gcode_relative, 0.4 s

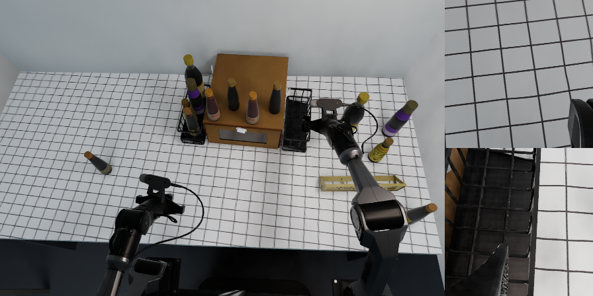R 537 -206 136, 63 2 -78, 0 -100 -2, 99. L 214 273 179, 52 -8 -85, -15 -99 0, 0. Camera -6 2 1029, 42 13 -90, 11 -99 -10

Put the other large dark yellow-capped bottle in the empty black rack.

T1 G91 G1 X-25.5 Y-36.7 Z-5.3 A1.0 B-14.1 C1.2 S98.9
